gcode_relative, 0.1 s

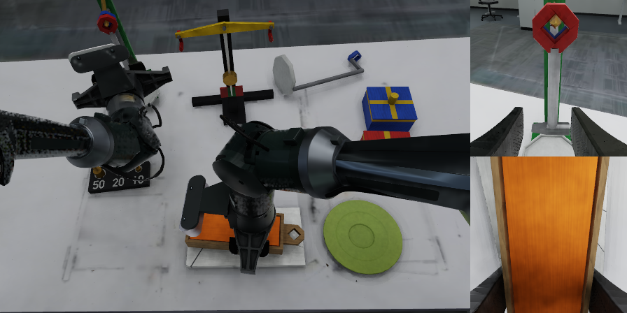R 196 0 49, 0 0 -100, 99 -13 0, 59. L 477 225 155, 94 28 -20, 29 -96 1, 36. Camera 17 -2 569, 52 5 -85, -2 -100 -7

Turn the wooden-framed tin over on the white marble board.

T1 G91 G1 X-0.3 Y-1.0 Z-3.0 A0.0 B0.2 C-0.2 S48.3
T2 G91 G1 X8.2 Y1.9 Z-1.4 A0.0 B0.0 C0.0 S35.9
